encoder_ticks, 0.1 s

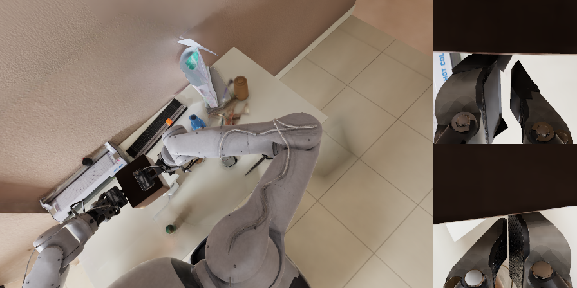R joints -29 -18 22 -120 -39 -29 44, 385 -175 151, 30 47 -83, 95 -16 26, 0. L joints 41 -55 -32 -110 67 -38 -46, 411 -2 158, 32 -58 -74, -87 12 -48, 0. Camera 42 -299 903, 33 -11 -94, -66 -73 -15
1716,1838,2295,681,1607,1722,2550,0,2512,1422,1685,800,2811,1612,1530,0

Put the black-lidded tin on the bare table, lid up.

1719,1740,2279,656,1605,1792,2613,0,2547,1527,1658,755,2821,1594,1612,0
